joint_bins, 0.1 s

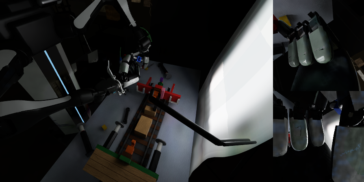R joints -16 -73 54 103 -5 -27, 336 154 331, 23 64 73, -30 -67 68, 20, tips 39 92 67, 40 46 71, 23 74 8, 39 72 -5, 53 72 -17. L joints 48 -38 62 9 76 -76, 275 453 74, 52 1 -86, -56 76 -33, 22, tips 28 -97 73, 31 -48 73, 20 -74 9, 32 -73 -5, 47 -73 -20. Camera 619 -317 679, -32 60 -73, 88 47 0

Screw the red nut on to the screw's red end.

126 129 125 134 135 134 0 128 128 128 128 128 128 128 128 128 128 128 128 128 128 128 119 139 115 136 125 130 0 128 128 128 128 128 128 128 128 128 128 128 128 128 128 128
